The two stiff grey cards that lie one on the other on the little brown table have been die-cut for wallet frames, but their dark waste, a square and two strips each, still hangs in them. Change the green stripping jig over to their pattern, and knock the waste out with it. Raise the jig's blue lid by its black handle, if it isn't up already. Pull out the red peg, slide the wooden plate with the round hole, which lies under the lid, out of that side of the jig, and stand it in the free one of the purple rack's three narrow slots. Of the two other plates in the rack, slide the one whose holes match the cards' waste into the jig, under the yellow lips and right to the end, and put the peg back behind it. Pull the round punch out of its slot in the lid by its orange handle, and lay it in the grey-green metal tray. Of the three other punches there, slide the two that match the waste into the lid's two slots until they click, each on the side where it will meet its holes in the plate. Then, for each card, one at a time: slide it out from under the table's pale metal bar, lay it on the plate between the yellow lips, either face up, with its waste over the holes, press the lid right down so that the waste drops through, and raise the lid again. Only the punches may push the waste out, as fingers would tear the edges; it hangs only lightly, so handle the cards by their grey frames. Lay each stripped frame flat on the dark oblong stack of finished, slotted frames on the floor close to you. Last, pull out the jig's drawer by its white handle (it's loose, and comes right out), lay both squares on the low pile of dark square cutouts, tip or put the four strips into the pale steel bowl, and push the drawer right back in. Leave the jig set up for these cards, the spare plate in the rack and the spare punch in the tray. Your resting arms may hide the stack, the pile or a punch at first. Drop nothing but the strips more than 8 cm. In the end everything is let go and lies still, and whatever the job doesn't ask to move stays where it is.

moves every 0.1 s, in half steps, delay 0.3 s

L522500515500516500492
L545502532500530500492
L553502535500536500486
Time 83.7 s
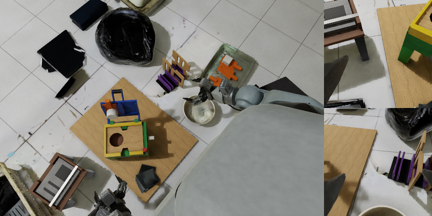C572 R530744353427557538545498589102e647652282 L439747247448558563576499564101e529667133

L557502537500536500490
L553502535501536501486
L556502538501536501490
L552504537500536500486
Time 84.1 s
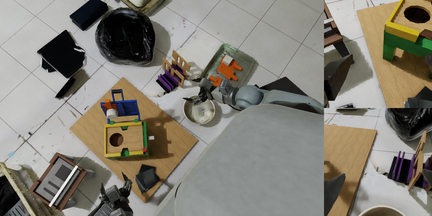C572 R530744353427557538545498589102e647652282 L449747254464558573590499545087e521666129

L553502538501536499490
L552502537501536501486
L555502537501536501490
L530502521500522500494
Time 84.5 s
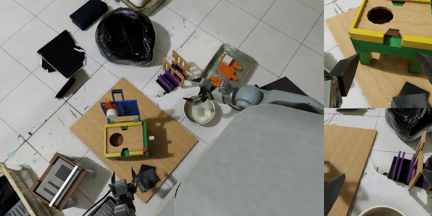C572 R530744353427557538545498589102e647652282 L460747262485557581598498519071e509667127

L524500518500518500490
L534502523500522500491
L533502524501522501494
L518502514500514500500
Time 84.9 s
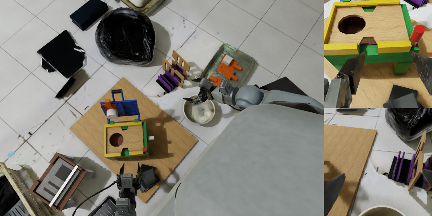C572 R530744353427557538545498589102e647652282 L469747268501557582600499500059e500670128

L515502508500510500491
L516502509500512500491
L518502511500512500494
L512500511500510503500
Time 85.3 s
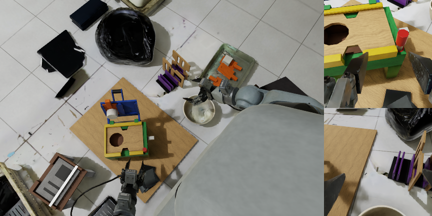C572 R530744353427557538545498589102e647652282 L473747271510556582599499489050e494672130

L515502508500508500500
L515502508500508500500
L512502508500510500500
L511502506500508500500
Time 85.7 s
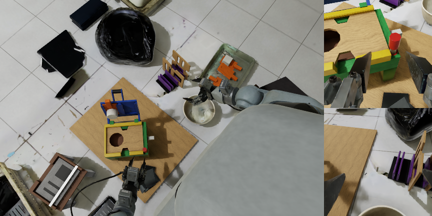C572 R530744353427557538545498589102e647652282 L476747274515556581598500482044e491673131

L503502503
hold
hold
hold
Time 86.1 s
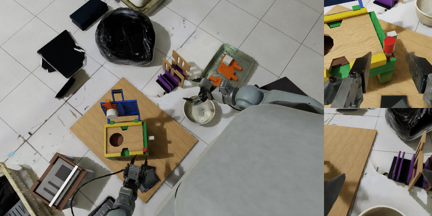C572 R530744353427557538545498589102e647652282 L478748275519556580597500477044e489675133

L506510513
L510518526
L507514520
L505512517
L505514517
L506512519
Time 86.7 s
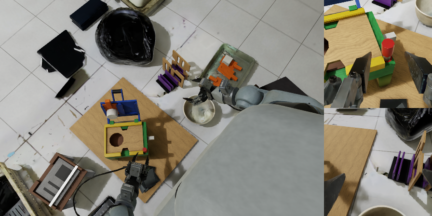C572 R530744353427557538545498589102e647652282 L480750278520556580597499477044e490678135

L502510514
L501506510
L502506509
L504508510
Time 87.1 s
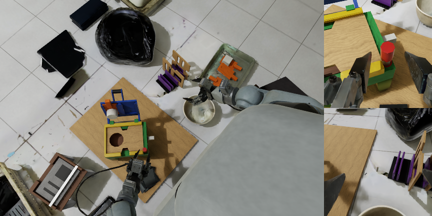C572 R530744353427557538545498589102e647652282 L481752281520556580597500477044e490680138

L504510513499500499500
L501508510
L500502506500500500460
L501502501500500500460
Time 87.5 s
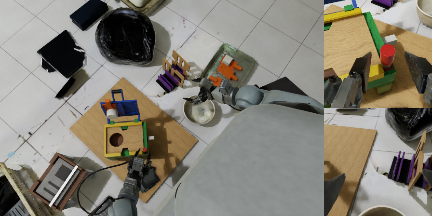C572 R530744353427557538545498589102e647652282 L481754283520557580597499477044e490682139

L501500501500500500469
L501500501500500500483
L501500501500500500483
L501500501500500500483
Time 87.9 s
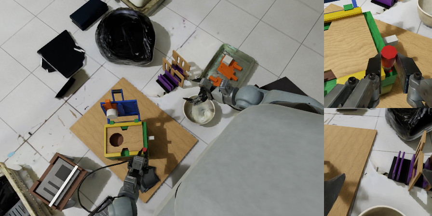C572 R530744353427557538545498589102e647652282 L481754284520557580597499477019e490683140

R477490483492506500489 L500484500
R455478468483512496489 L500466500
R439464458483510499492 L500456500
R436462458483510502487 L500460497
R437466460482512500489 L499464496
R438464461483512499493 L497466494
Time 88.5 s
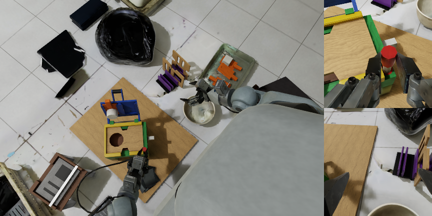C572 R524741348431563537551505586091e646655280 L481749284520557580597499477019e490682139

R436464461482512500488 L498474486
R434464460482512500489e465552515 L497482476
R437464463484512501493e465550526 L497488473
R438472461483510499488 L494488454
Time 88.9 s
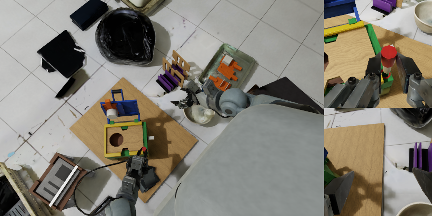C572 R513737340437570534560516579078e641664278 L481743282520557580597499477019e489679136

R440478460482510500489 L492490437
R437478463483512502492e446556532 L490494426
R457484476490506501500e473522551 L494496454
R459490475492504500489 L493496453
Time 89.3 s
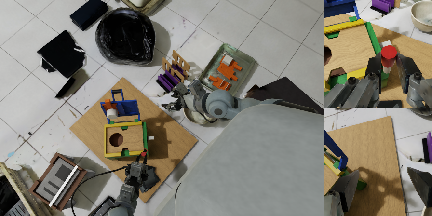C572 R503732332442575530567525570063e632675280 L481741273520556580597499476019e489672130

R455498468485510498489 L492490440
R441496461482512500493e428556513 L490494426
R460498479492506500500e460526533 L494496452
R458504474489506499489 L497500481
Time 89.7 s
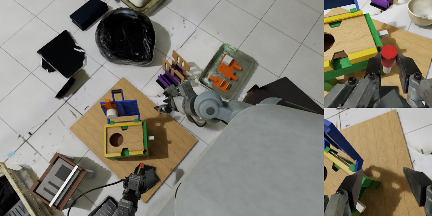C572 R494731326445579526573531561052e623684284 L479740262520556580597499476019e490662123

R451516463483512496489 L497496500
R444512462482512498493e428538516 L496496501
R445518463482510498488e439526536 L496498501
R444526467483510496489
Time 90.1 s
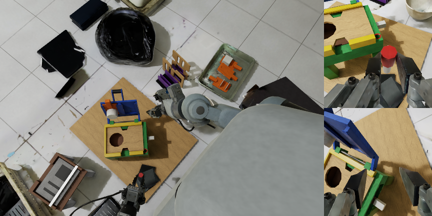C572 R486732320448582523578535552041e610693285 L479740256520557580597499476019e490654119

R444530462482512498493
R447532462482512498488e442518520
R450538462480512496489e448512535
R451538469485510495493
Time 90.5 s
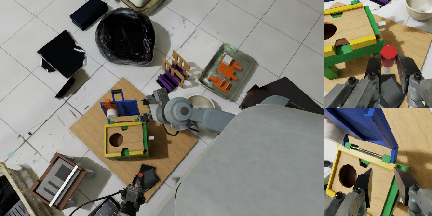C572 R475737313451586516583540540030e596699287 L479739256520557580597499477019e490654119

R450538465483510496489
R450540462480512496490e448508517
R457538466483512496493e457502533
R473524484493506498500
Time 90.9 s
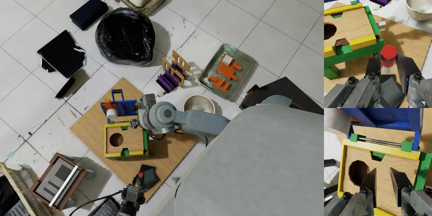C572 R464744305454588508586543527017e585702289 L479739256520557580597499477019e490654119

R477520483493504498490
R476520482492504497490e474498531
R476518482492504497500e476494545
R481516493496504498500
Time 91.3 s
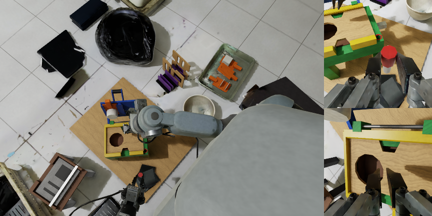C572 R457750300456590503589543517004e578703292 L479739256520557580597499477019e490654119

R485512489496504498500
R488510489496502498500e488494532
R489508491497502500500e492490545
R490510498499502499500
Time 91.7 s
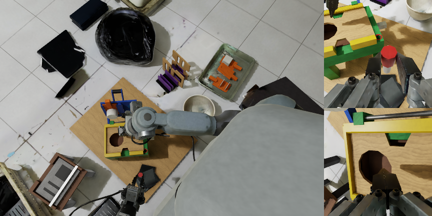C572 R453753297457590500590543512000e574702296 L479739256520557580597499477019e490654119

R489510491
R489508494497502500500e490492528
R495504497e496492528
R498502504
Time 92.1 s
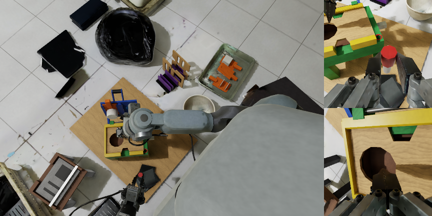C572 R451755295458591498590542509000e572701301 L479739256520557580597499477019e490654119

hold
hold
hold
hold
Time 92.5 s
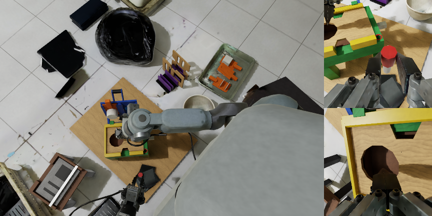C572 R451755295458591498590542508000e572701303 L479739256520557580597499477019e490654119

R499520499
R499540499499498501500
R510540496
R521528497e514492522
R534512499e528488528
R545502505
R550498501
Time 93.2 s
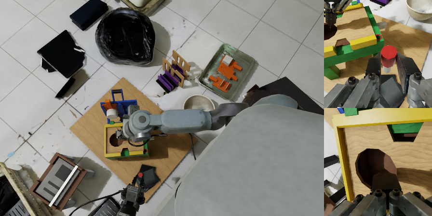C572 R451761294457590497590543508000e574700304 L479739256520557580597499477019e490654119

R555502499
R548500503
R541500501
R524482500498500504514
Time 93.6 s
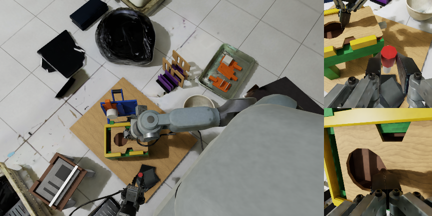C572 R461762295457590497590543509000e582698307 L479739256520557580597499477019e490654119

R511466498498500510506
R516466499499500520500
R530476500497500527500
R550488501495500531506
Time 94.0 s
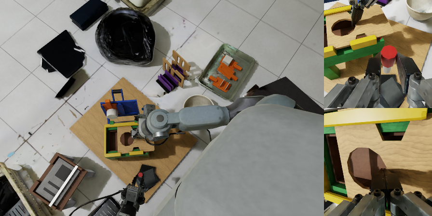C572 R466759296454589497588546509007e592695308 L479739256520557580597499477019e490654119

R552488501495500534507
R559494500495500534505
R557496500495500534500
R558502502495502534507
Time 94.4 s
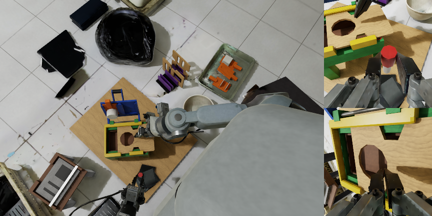C572 R472754297434575495574567508008e610686308 L479739256520557580597499477019e490654119

R558508505497502532507
R558516505495500531505
R554520506495500531500
R552526507497502532507
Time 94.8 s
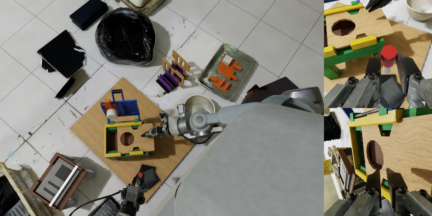C572 R481751297415552493552585506014e625675307 L479739256520557580597499477019e490654119

R548530505497502530507
R532528503498500515505
R525526501498500513500
R518514502497500521500
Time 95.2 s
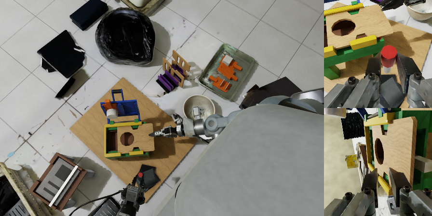C572 R489752298404527492527596503020e629673304 L479739256520557580597499477019e490654119

R518522502498500518500
R514520504499500511500
R508518503499500511500
R504516502498500515500e474532477
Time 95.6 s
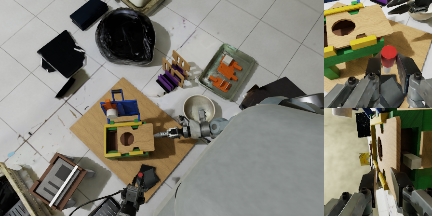C572 R493755298401514491514599502022e627677300 L479739256520557580597499477019e490654119

R503520503498502515500e467536476
R504522507499502514500
R503516506501500507500
R500510503
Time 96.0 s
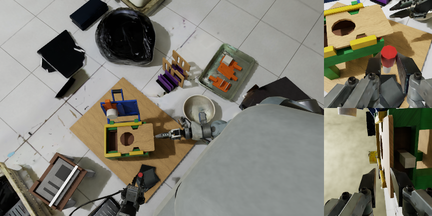C572 R494757297400502492502600500022e623682297 L479739256520557580597499477019e490654119

hold
hold
hold
R485500498
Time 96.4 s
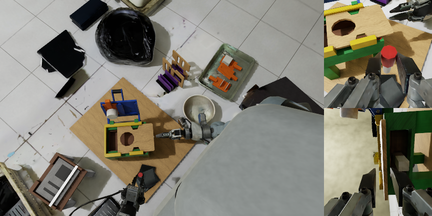C572 R494759298400499492499600501022e619685296 L479739256520557580597499477019e490654119

R473502497
R470500497
R479502497
R483502499
R486502499
R486500499
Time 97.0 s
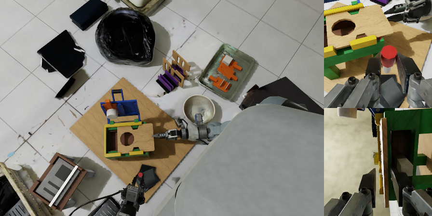C572 R489759297400499492499600501022e617687296 L479739256520557580597499477019e490654119

R487502498
R487500498
R492504500499500499478
R497504500499500499478
